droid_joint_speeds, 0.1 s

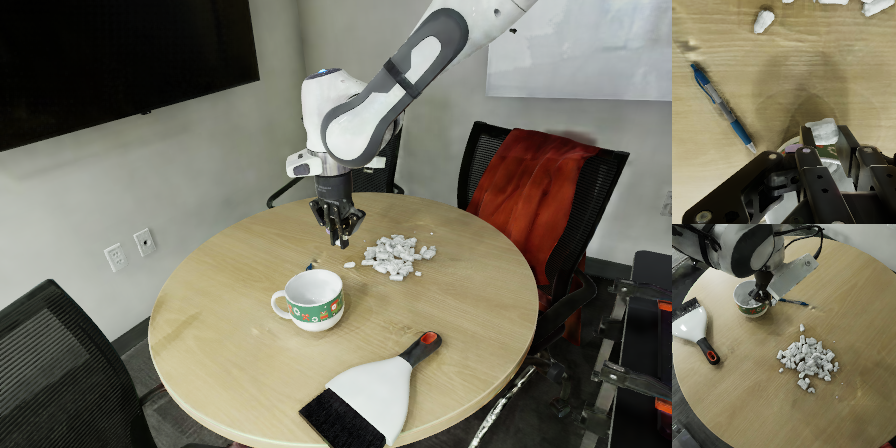R joints -11 48 14 -88 -16 136 -76, 713 10 142, 3 -1 -100, -100 9 -3, 22. Camera 267 577 581, 55 -69 -48, -81 -57 -11

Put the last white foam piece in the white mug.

[0.39, 0.35, -0.04, 0.47, 0.00, -0.08, 0.29, 1.00]
